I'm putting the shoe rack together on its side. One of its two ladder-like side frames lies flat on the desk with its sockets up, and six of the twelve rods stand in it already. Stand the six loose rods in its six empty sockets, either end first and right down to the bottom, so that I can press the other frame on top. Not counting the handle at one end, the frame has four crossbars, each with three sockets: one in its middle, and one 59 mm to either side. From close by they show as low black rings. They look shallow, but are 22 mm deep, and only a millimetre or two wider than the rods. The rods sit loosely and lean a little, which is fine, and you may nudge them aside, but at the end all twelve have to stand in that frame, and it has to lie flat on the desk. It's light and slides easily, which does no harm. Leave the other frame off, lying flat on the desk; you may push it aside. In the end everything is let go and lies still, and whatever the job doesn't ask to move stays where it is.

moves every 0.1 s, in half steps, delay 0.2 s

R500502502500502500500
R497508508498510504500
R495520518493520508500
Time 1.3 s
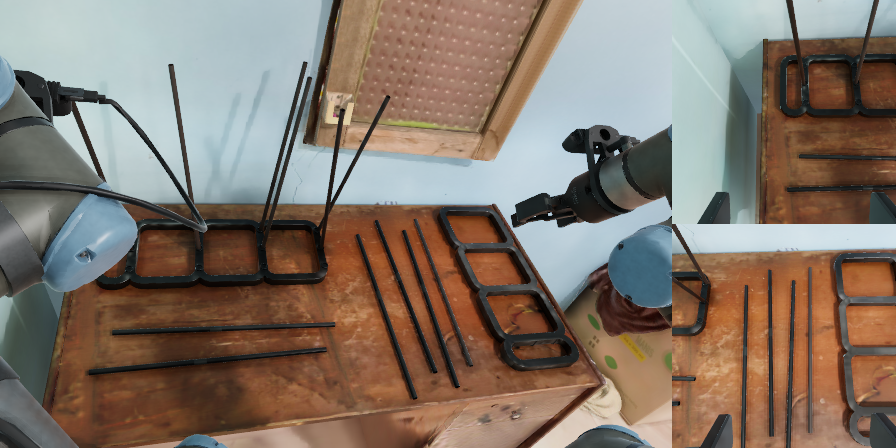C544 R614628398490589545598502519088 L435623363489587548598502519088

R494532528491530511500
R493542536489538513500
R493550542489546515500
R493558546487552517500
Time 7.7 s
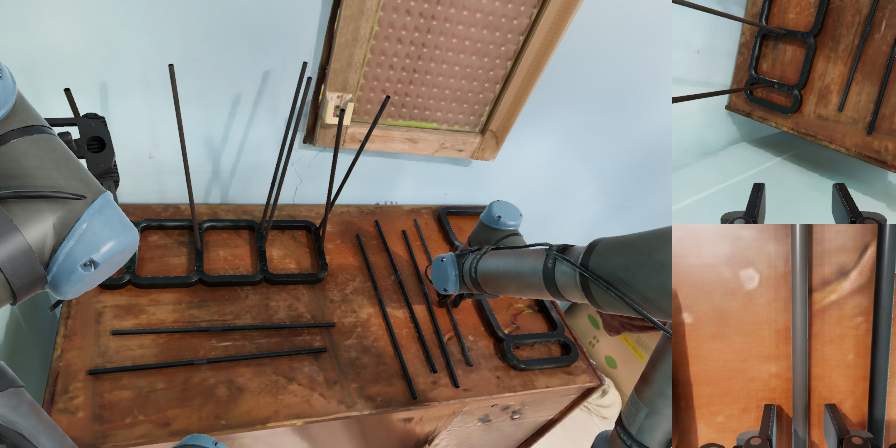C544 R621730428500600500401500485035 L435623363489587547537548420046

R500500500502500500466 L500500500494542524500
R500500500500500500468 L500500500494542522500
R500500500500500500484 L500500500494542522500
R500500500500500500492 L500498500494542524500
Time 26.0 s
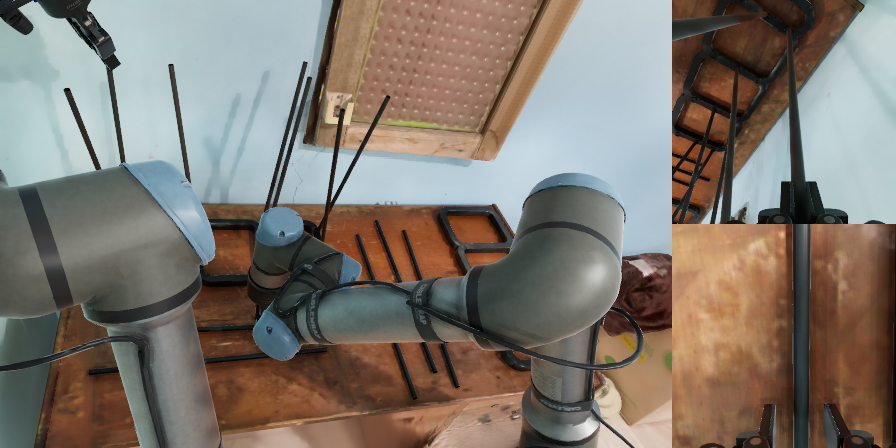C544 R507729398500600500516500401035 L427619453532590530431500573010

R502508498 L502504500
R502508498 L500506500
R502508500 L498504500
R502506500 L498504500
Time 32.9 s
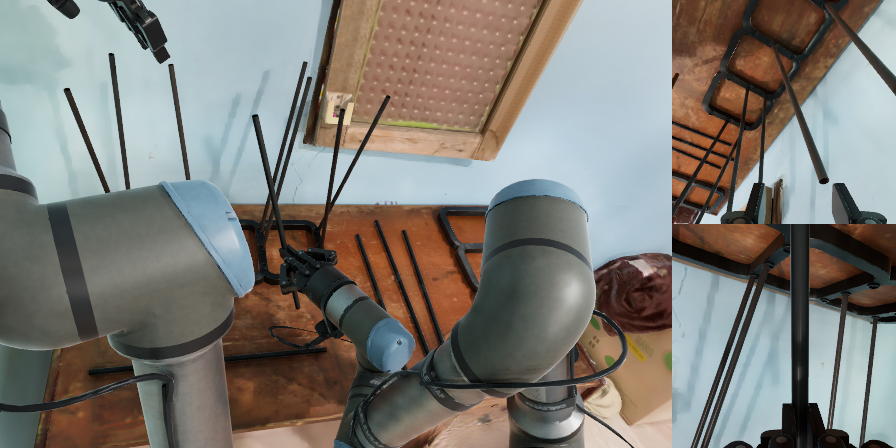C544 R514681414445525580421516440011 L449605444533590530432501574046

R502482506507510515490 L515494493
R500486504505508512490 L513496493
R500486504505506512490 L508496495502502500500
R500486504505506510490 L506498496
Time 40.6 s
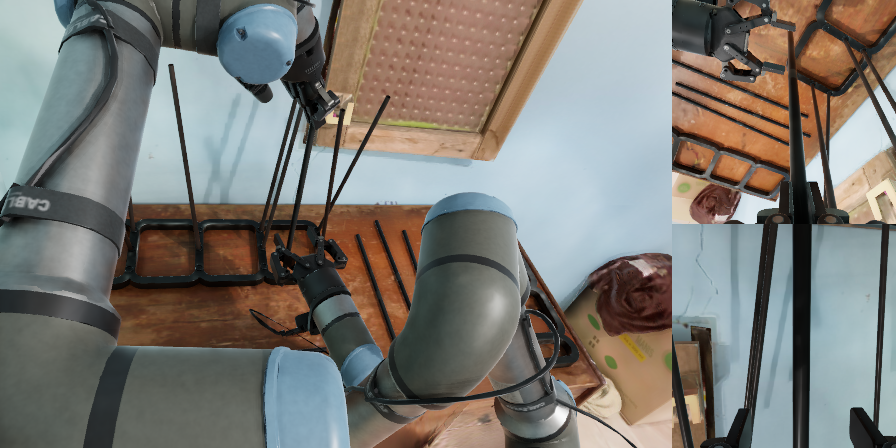C544 R516672418456500590410500456066 L515608420535589528437500577012

L355504638500512502490
L335516638500512500490
L328526626502512498490
L336532604502512496490
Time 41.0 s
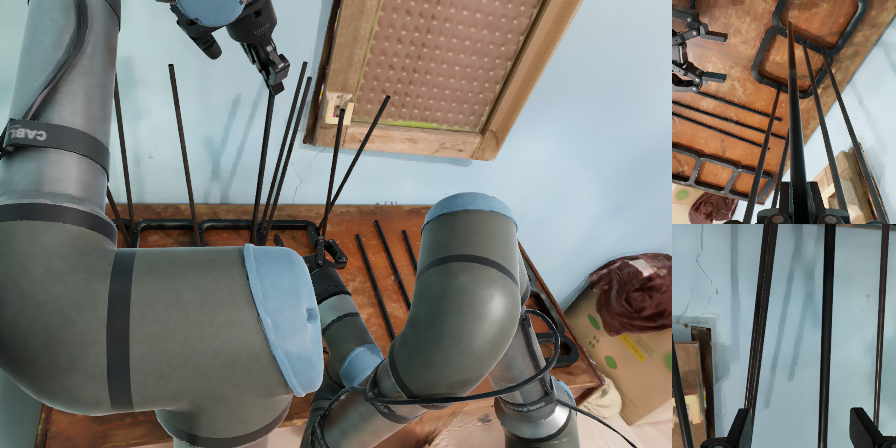C544 R516672418456500590410501456066 L491608444536590526443500582012

L364532576502510496490
L410524546502506498490
L460512519
L490504505
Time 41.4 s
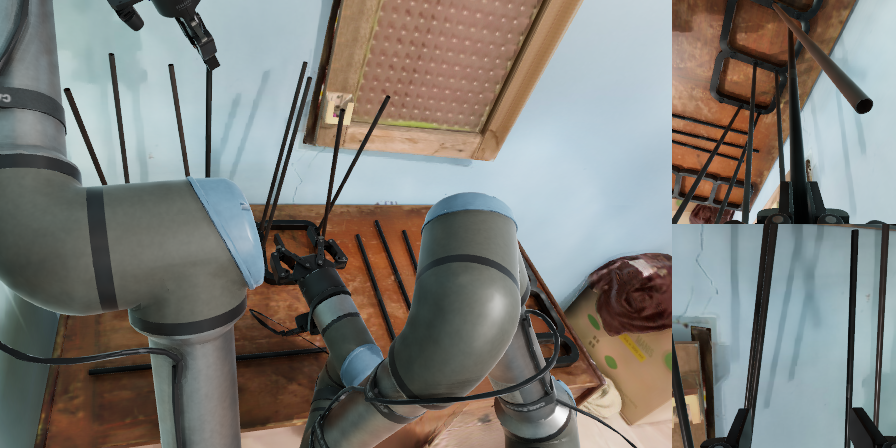C544 R516672418456500590410500456066 L465614459539589524448500585012

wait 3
R496502500500498498500
R480506497499492490500
R463516491498484478500
R445528484494476467500
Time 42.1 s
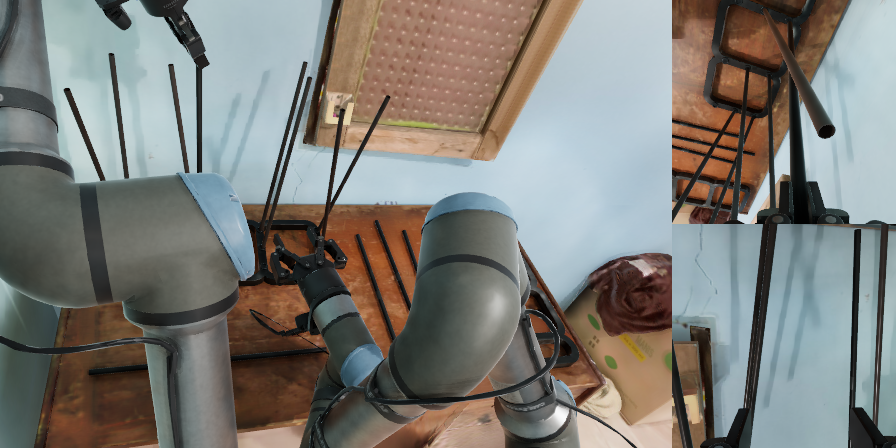C544 R514672418455501589411502455066 L464614460539589525448499585012

R436544473493468459500
R433560463489462453500
R439576453486458449500
R450590442480456446500
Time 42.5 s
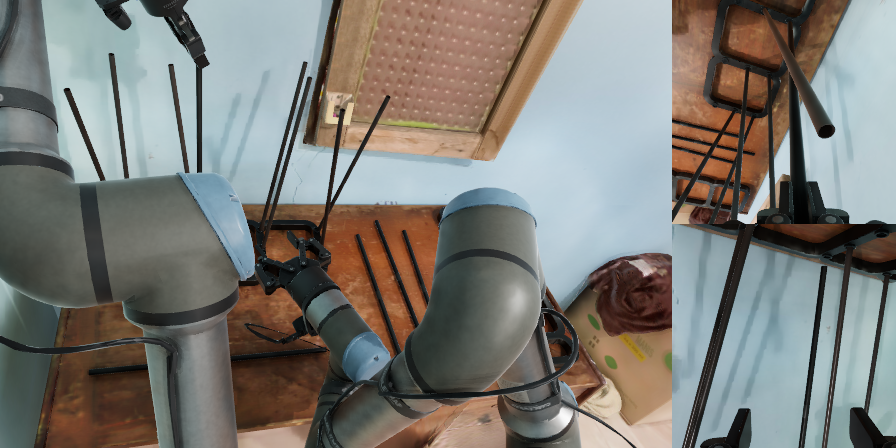C544 R505678414443514581421517441066 L464614460539589525448499585012

R465602429476454448500
R482606420472454450500
R500604414469458456500
R514594413469462460500
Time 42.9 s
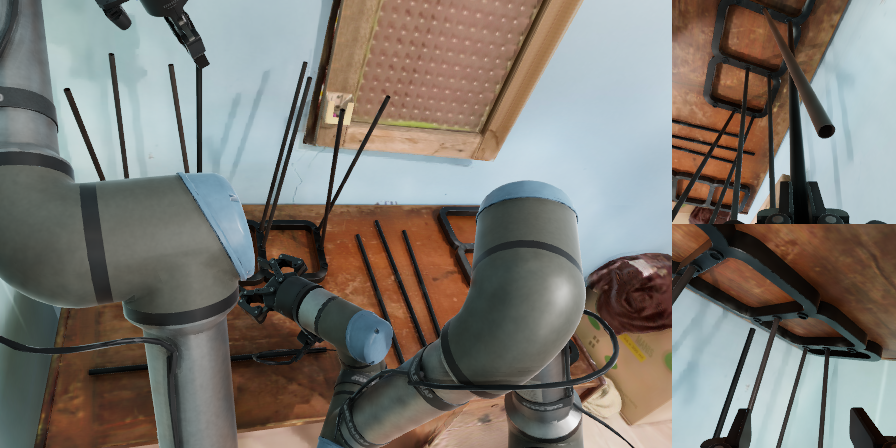C544 R496697401432548555454530417066 L464614460539589525448499585012

R524582416470468466500
R528564426474472472500
R526546442479480480500
R519528465487488489500
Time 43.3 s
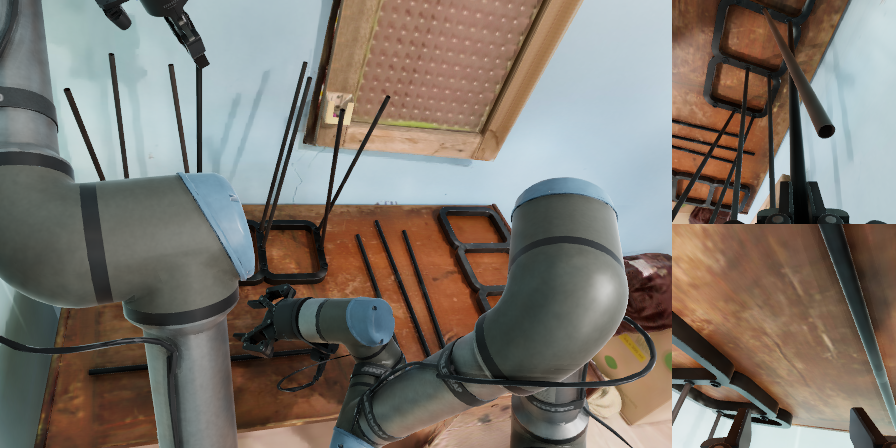C544 R499713385437572529479521404066 L464614460539589525448499585012

R509512487494496494500
R504504498
hold
hold
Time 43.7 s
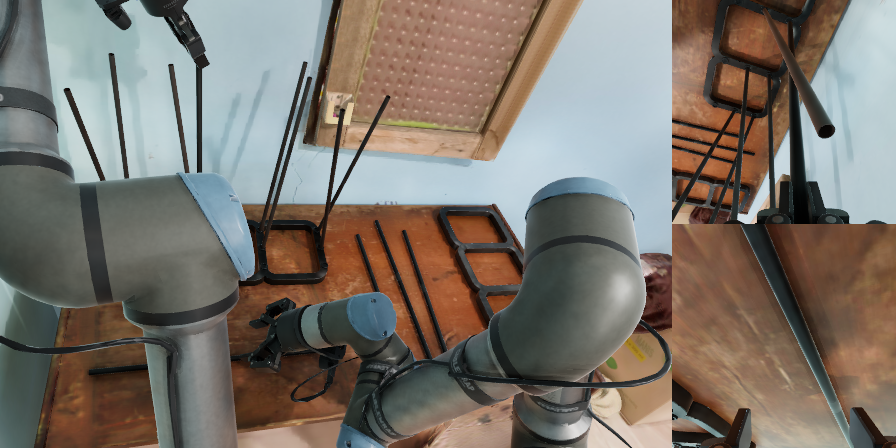C544 R501716381440577522485516402066 L464614460539589525448499585012

hold
R500508500497494488468 L498502498
R502514498494488473468 L496506496
R502516498493484465470 L494510494
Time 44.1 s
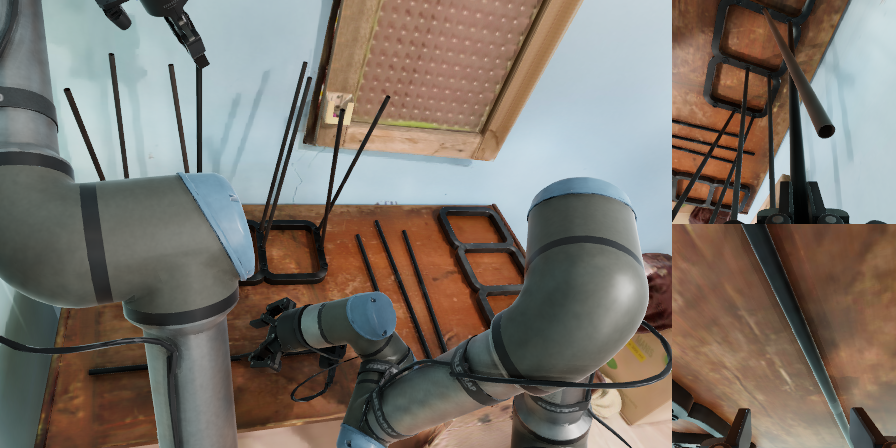C544 R501716381440577521486516402066 L464614460539589525448499585012

R502514498495486466486 L495508492
R502516500495486466500 L498506494
R502514500493486463500 L500506498
R502514500493484463500 L502506500
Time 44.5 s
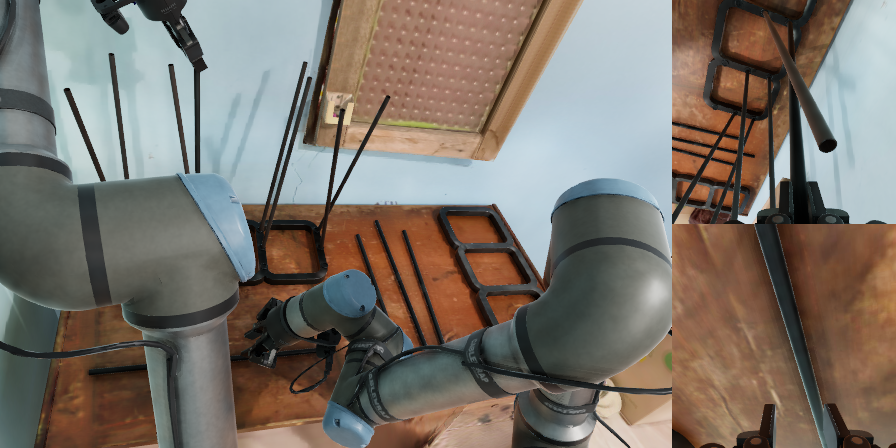C544 R502720380458590513499513401034 L463616459540589525448500585012

R502512500493484463500 L504506500
R504514500493484465500 L504506498
R504516498493486463500 L504502498
R504514498493486463500 L502502498
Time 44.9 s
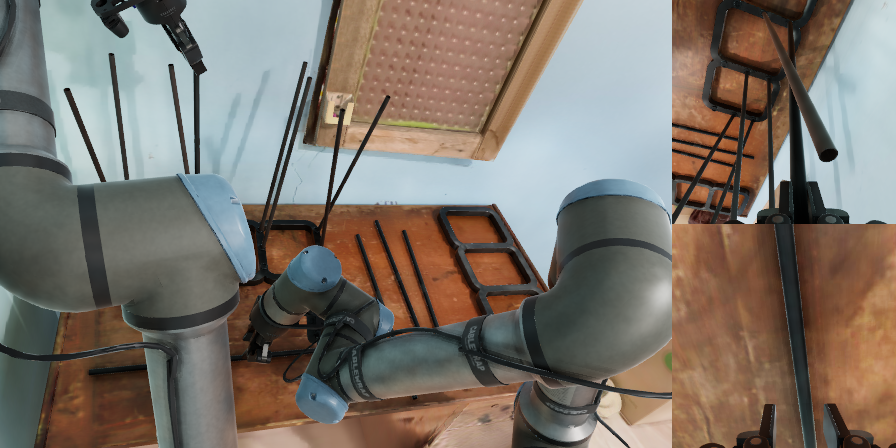C544 R502722380479598505512507401034 L463618459539589525448499585012

R502514498495484464500
R502514500496490478500 L502502498
R500514500499496490500
R502512500 L504502498
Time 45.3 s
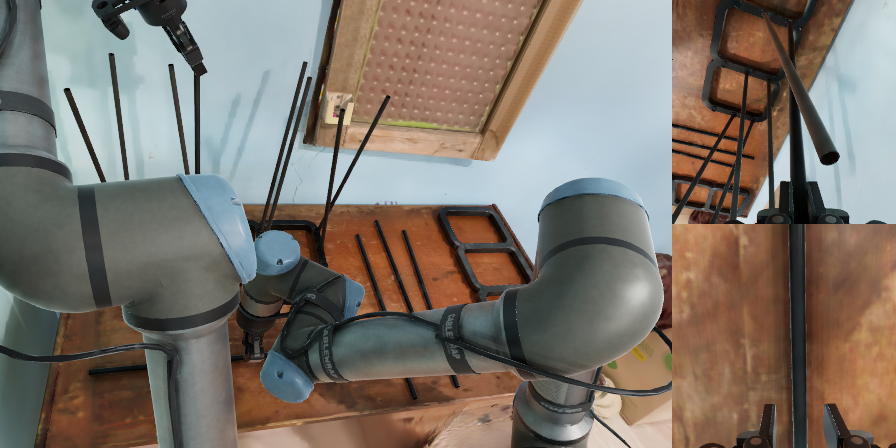C544 R503724380498600500520501402034 L463618459539589525448499585012

R502512500
R502514500
R500514500 L502502498
R500510500
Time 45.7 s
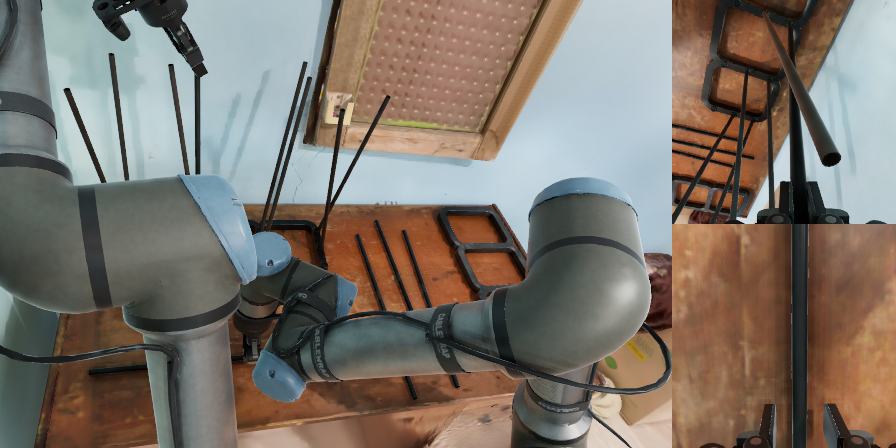C544 R503726380500600500521500402034 L463619459539588525448499585012

R500508500
R502508500
R502508500 L500504500
R502508500
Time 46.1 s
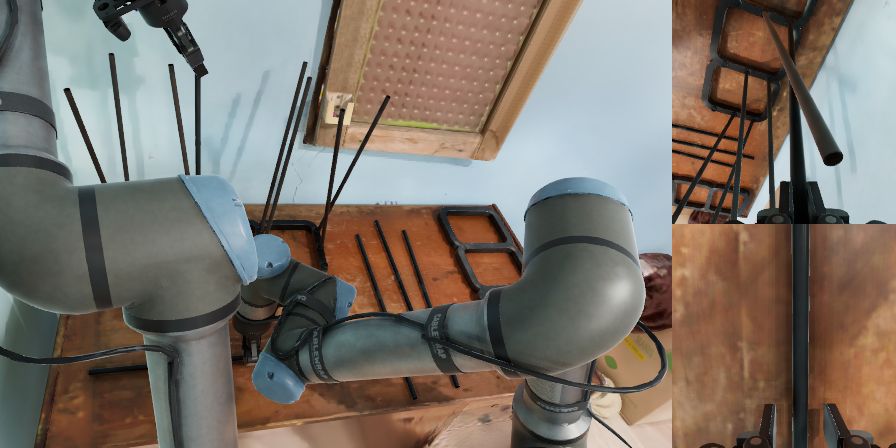C544 R503727380500600500521500402034 L464619459539588525448499585012

R500508500 L500504500
R500508500 L500504500
R502506500 L500506500
R502506500 L500506500
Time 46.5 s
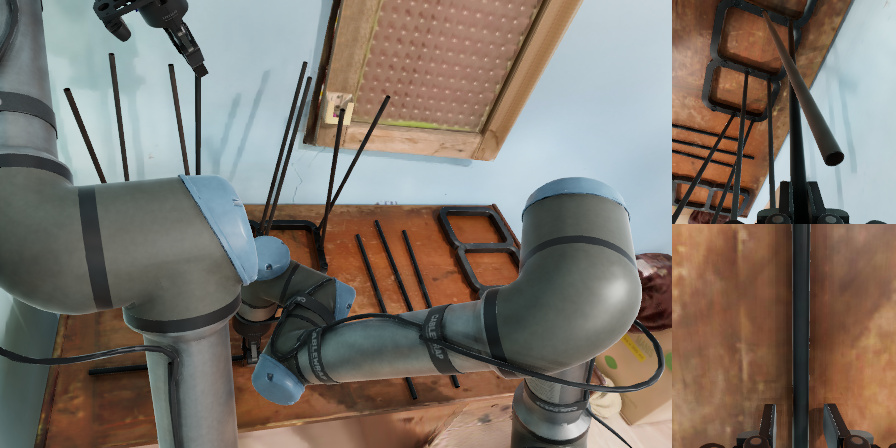C544 R503728380500600500521500402034 L464619459539588525448499585012

R502506500 L500506500
R500508500 L500508500
R500508500 L500508502
R502508500 L500510500
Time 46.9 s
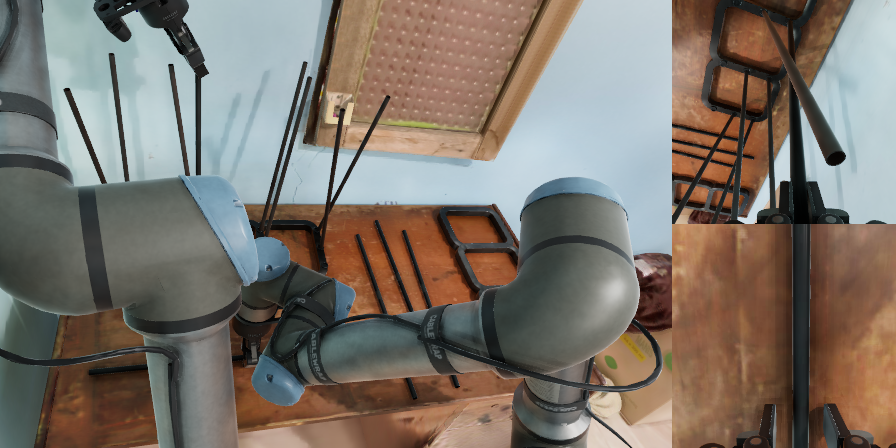C544 R503729380500600500521500402034 L464619459539588525448499585012

R502506500 L498512500
R502504500 L498512500
L496514500
R500504500 L496516500
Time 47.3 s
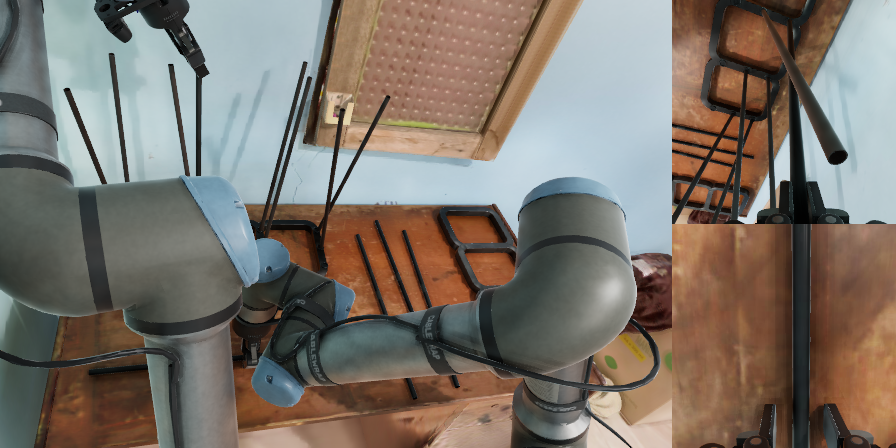C544 R503730380500600500521500402034 L464619459539588526448498585012

L496516500
L496516500
L496516500
L496516500
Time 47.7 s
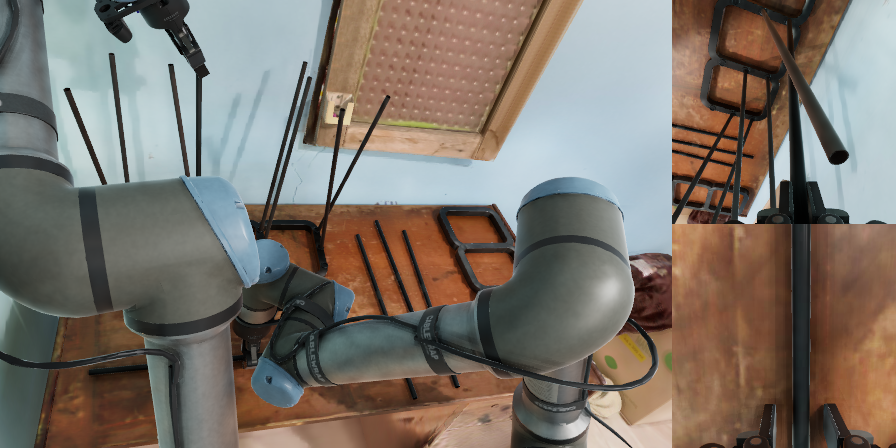C544 R503730380500600500521500402034 L464619459539588526448498585012

L496516500
L496516502
L496516500
L496516500
L496516500
L496516500
L496516500
L496516500
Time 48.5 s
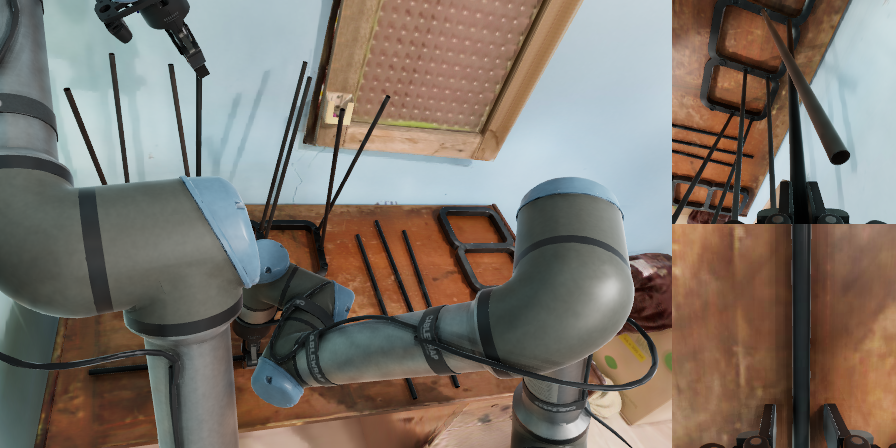C544 R503730380500600500521500402034 L464619459539588526448498585012

L496516502
L496516502
L496502500
L496492500
L496490500
L496484502
L494482500
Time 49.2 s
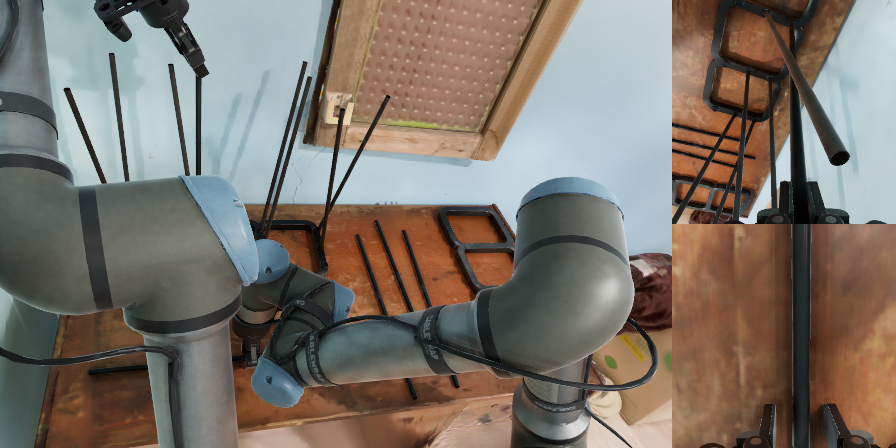C544 R503730380500600500521500402034 L464618459540589524448500585012

L494486500
L494494500
hold
hold
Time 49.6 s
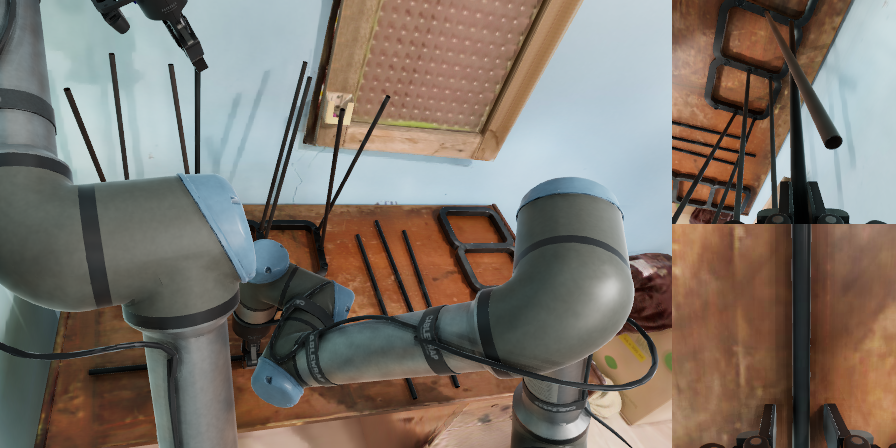C544 R503730380500600500521500402034 L464616458540589524448500585012

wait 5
L502502500
L504504498
L506508498
L508506499
L508506501
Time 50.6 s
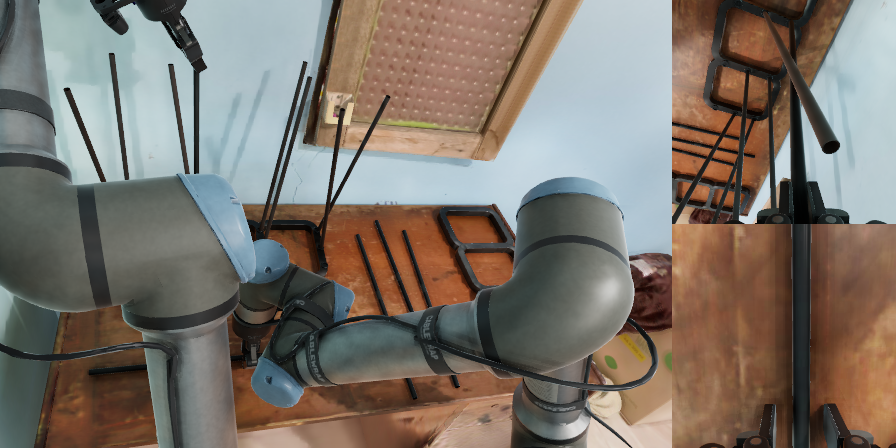C544 R503730380500600500521500402034 L463616458539589525448499585012

L506506500
L504506498
L504504498
L502504498
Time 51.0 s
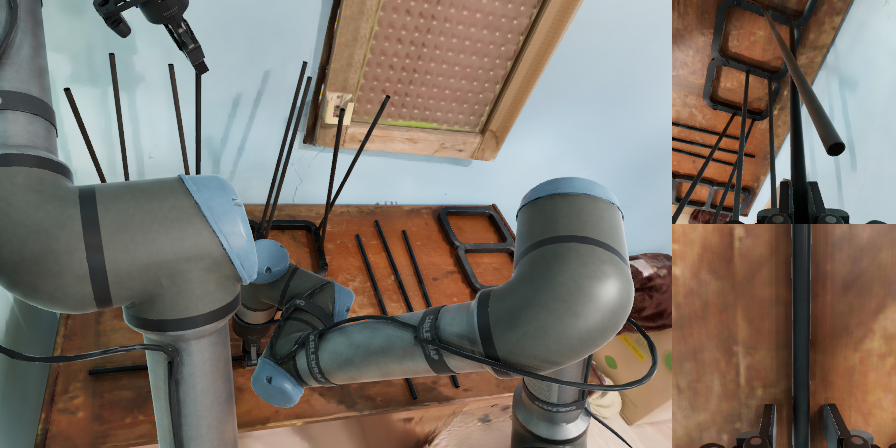C544 R503730380500600500521500402034 L464617459539588525448499585012

L502504500
L502504500
hold
L504504498
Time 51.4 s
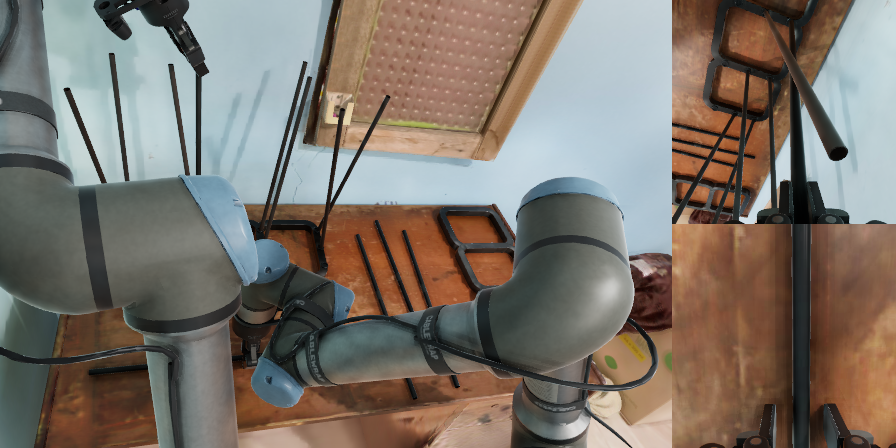C544 R503730380500600500521500402034 L464618459539588525448499585012

L504504498
L502504500
L502502500
hold
L502504500
